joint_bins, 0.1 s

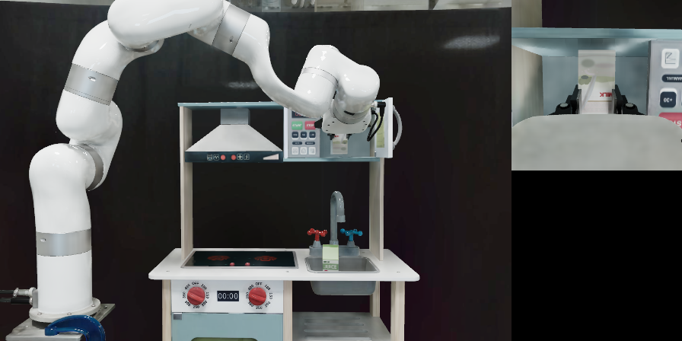R joints -2 20 10 85 75 74 67, 563 291 315, 1 96 -29, -100 1 -1, 31. Camera 385 -857 269, -3 100 -4, 100 3 -1

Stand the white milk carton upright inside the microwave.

129 129 129 128 128 127 127 78
